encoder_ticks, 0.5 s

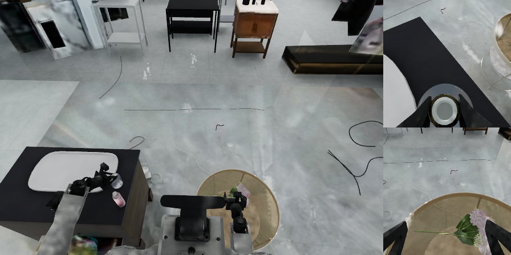R joints 32 -3 -2 127 -4 -25 1, 442 -231 290, 94 2 -35, 2 -100 -2, 89. L joints -32 54 31 -113 36 37 42, 472 466 405, 65 -45 -62, -56 -83 2, 30. Camera -64 -2 1464, 66 2 -75, 4 -100 0
2411,2019,2025,3490,2003,1758,2054,89,1680,2665,2400,763,2460,2466,2521,30

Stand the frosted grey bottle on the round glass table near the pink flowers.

2412,2018,2023,3488,2002,1762,2056,89,1667,2688,2433,744,2493,2472,2511,0
